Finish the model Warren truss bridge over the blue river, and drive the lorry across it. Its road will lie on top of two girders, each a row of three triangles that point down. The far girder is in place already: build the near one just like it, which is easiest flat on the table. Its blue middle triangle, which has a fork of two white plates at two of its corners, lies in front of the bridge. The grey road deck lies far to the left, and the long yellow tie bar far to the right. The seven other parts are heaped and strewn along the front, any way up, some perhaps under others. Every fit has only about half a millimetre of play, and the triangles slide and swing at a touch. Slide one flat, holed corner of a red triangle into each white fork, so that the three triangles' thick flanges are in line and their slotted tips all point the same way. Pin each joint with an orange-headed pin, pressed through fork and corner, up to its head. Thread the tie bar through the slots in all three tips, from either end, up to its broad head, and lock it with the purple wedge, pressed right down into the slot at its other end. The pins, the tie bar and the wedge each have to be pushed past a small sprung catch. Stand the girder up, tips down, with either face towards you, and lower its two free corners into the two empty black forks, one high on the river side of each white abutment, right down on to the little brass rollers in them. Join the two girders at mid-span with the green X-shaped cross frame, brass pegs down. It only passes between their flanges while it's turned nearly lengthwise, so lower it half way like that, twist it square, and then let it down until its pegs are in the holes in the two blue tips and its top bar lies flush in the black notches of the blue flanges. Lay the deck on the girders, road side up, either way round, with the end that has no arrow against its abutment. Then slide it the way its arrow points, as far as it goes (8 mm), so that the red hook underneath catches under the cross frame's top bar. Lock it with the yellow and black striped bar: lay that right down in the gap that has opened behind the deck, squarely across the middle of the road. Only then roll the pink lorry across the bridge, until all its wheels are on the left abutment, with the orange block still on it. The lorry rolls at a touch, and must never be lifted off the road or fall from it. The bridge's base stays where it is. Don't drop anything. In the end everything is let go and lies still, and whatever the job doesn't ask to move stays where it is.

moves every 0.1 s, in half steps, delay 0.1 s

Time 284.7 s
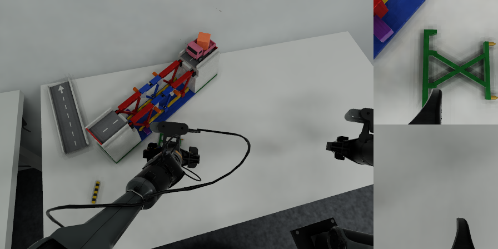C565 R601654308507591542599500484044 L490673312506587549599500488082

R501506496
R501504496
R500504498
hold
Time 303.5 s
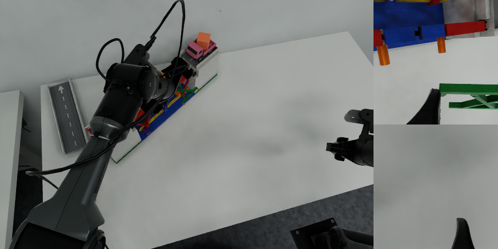C565 R601655307507591541599500483044 L493632341525580555569445548083

L468444554529504542490
L465446549526502544490
L461454540524500545490
L459458533522500545490
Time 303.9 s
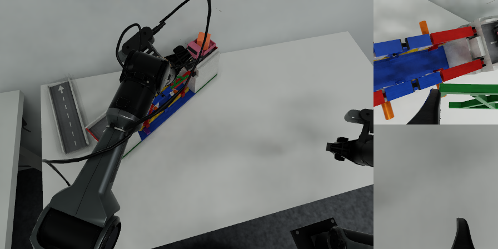C565 R601655307507591541599500483044 L488630350508577563582459539083

L455468524516498545490
L454474518513498547490
L453484507509498548490
L452490501505498547490
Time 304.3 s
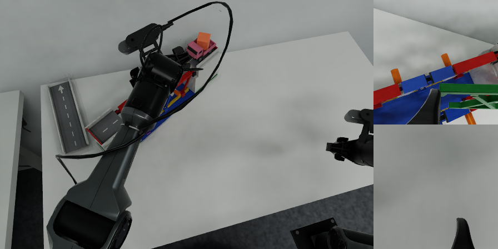C565 R601655307507591541599500483044 L482631353489574566591481537083

L465488500504498532490
L475492500505498520490
L484494500507500514490
L491494502509500506490
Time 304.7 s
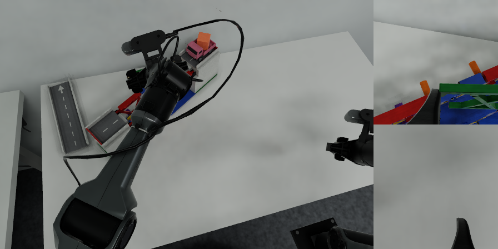C565 R601655307507591541599500483044 L477635352475572565593499537083

L499486506510500500490
L502478509513500497490
L502468509513500497490
L502468509511502497490
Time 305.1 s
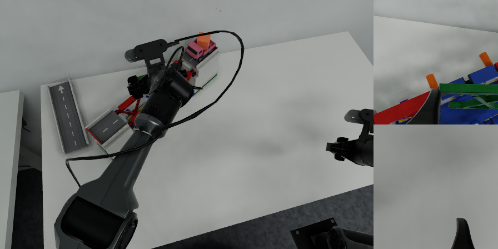C565 R601655307507591541599500483044 L476640351473572564593503537083

L502468509511502497490
L502474509511502497490
L502476509511500497490
L501468511513500497490
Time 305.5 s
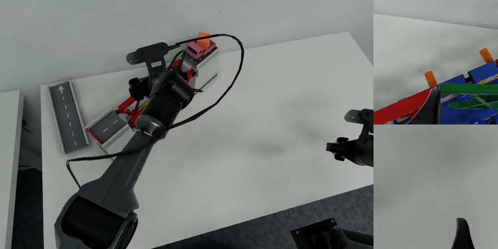C565 R601655307507591541599500483044 L477642351473572564593503536083

L500462510513500497490
L500462510511500497490
L500460510511500497490
L500460510511500497490
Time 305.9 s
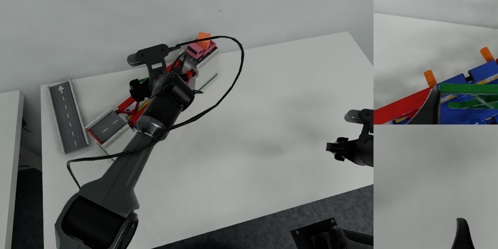C565 R601655307507591541599500483044 L477643351473572564593503536083

L500460510511500497490
L500462508511500497490
L501466506509500496490
L499474504507500498490
L500488502
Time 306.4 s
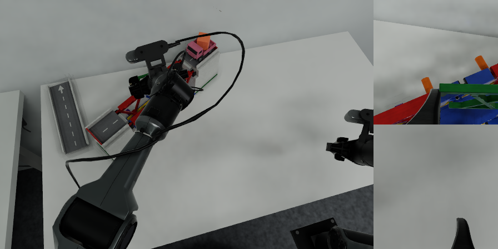C565 R601655307507591541599500483044 L477639352474569567593500536083

hold
hold
hold
L498508500498494500490
L500514498498486500490
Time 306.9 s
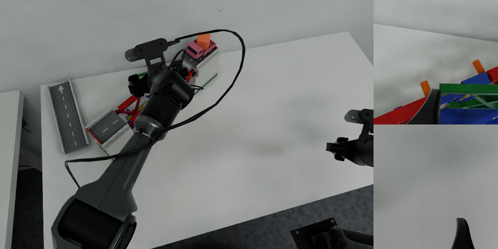C565 R601655307507591541599500483044 L477638353474569568593499536083

L499526498496486501490
L499542494493486502490
L499552494493492504490
L499554494493496504490
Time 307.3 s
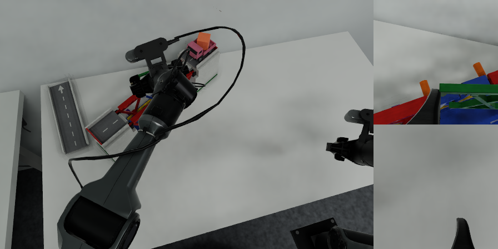C565 R601655307507591541599500483044 L477639353471568567591497542083

L499556494493498504490
L503558497
L502556499
L500554500498504501490
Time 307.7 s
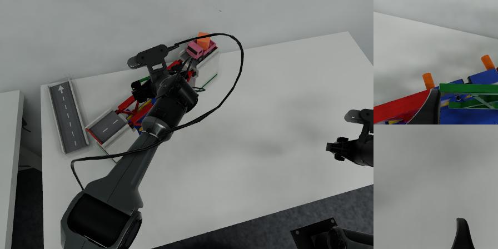C565 R601655307507591541599500483044 L477644353469568566590499544083

L499544498498512501490
L499534498496520501490
L499516498498524501490
L494504499500526502490
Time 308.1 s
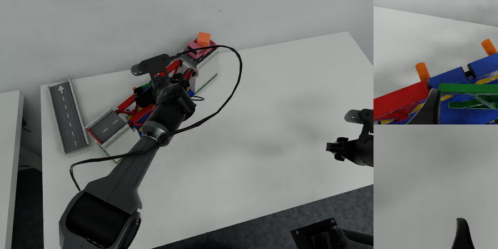C565 R601655307507591541599500483044 L477650352475569568594499535083

L497504497498526501490
L499508498498526501490
L499510498498526501490
L497510495498526500490
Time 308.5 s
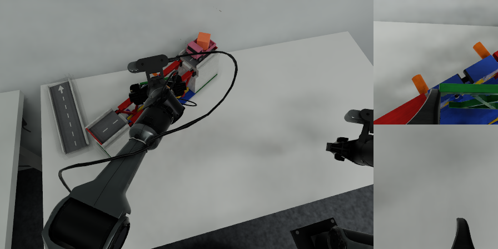C565 R601655307507591541599500483044 L477650353484568571597500522083

L497510495498526500490
L499508496496526499490
L499508496496526499490
L499508496498526500490
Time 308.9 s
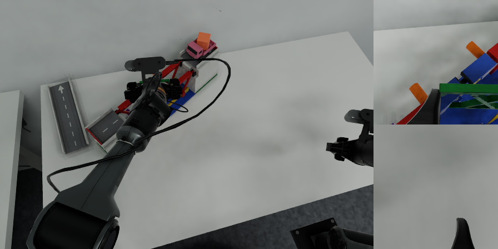C565 R601655307507591541599500483044 L477650353494568573600500508083

L499508496498526500490
L499508498498526500490
L500506498498528500490
L501506496498530500490
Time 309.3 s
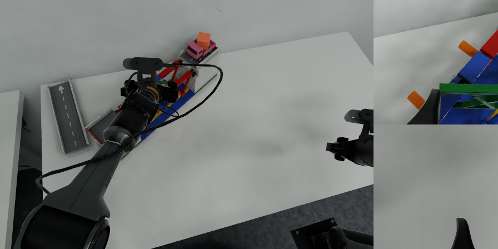C565 R601655307507591541599500483044 L476650353505569572600500492083

L501506496498532500490
L499508498498534500490
L500506498500534498490
L500506498500534498490
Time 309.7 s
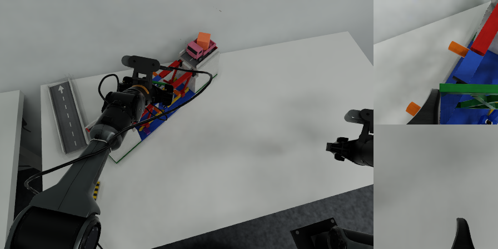C565 R601655307507591541599500483044 L476650353518569570597501474083

L501508496498534500490
L501512494496534499490
L503514495494534499490
L505516497494534499490
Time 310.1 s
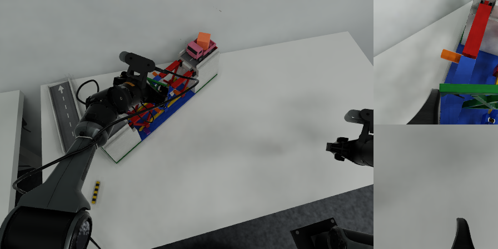C565 R601655307507591541599500483044 L476649353531568566590502456083

L505516497494536499490
L505514495495536497490
L506520493495532497490
L506524493495528497490
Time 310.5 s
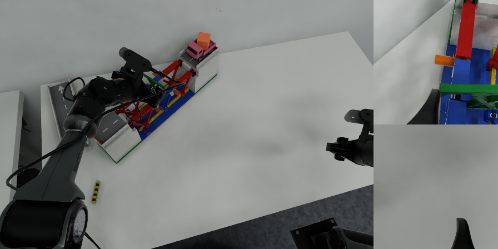C565 R601655307507591541599500483044 L475649354543569558579502439083

L508528494495520497490
L508530494495514495490
L508530494495512495490
L507530496495510495490
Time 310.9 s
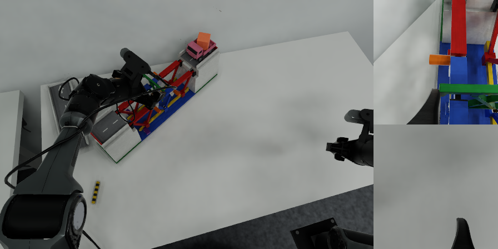C565 R601655307507591541599500483044 L475652354547569555574503433083

L507526496493508494490
L507520496495504495490
L507514496495504495490
L508512494495502495490
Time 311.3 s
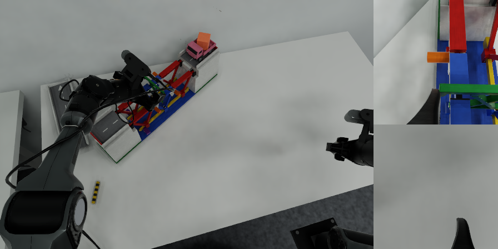C565 R601655307507591541599500483044 L475654354549569553572503431083

L508512494495502495490
L507514496493502494490
L505514495495502495490
L503510497
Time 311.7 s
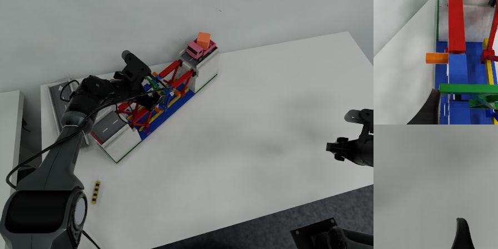C565 R601655307507591541599500483044 L476654354550569553572501430083

hold
hold
hold
hold
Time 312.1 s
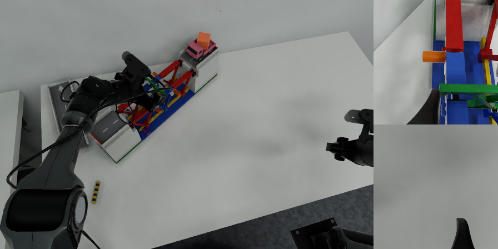C565 R601655307507591541599500483044 L476655353551569552572500430083

L500508498
L502514499500500502490
L502516499
L502518499501500502490
L504514501
